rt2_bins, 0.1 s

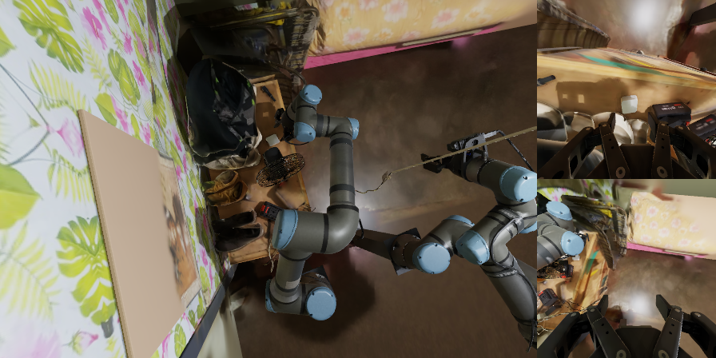R 372 -288 430, 48 -1 -88, -2 -100 0, 88. L 690 114 84, -9 37 -92, -100 -6 7, 64. Camera 390 283 1419, 10 -4 -99, -36 -93 0

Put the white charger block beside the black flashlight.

0 128 128 128 128 128 128 0 127 133 118 128 128 128 72
